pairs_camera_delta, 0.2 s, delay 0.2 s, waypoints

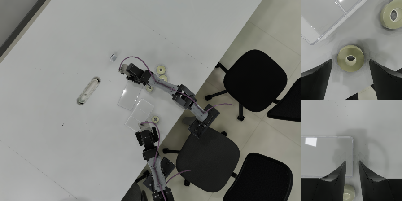R -99 -145 1448, -45 -10 89, 40 -91 9, 26. L -22 229 1410, -15 -39 91, 96 -29 3, 76. Camera 1466, 0 -10 -100

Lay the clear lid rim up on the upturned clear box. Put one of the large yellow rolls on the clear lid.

R: position x=+2 y=+3 z=+18 rotation rx=-0.2 ry=+0.0 rz=-0.1 grip=-1 | L: position x=+1 y=+3 z=+16 rotation rx=-0.9 ry=+0.3 rz=-0.1 grip=-1
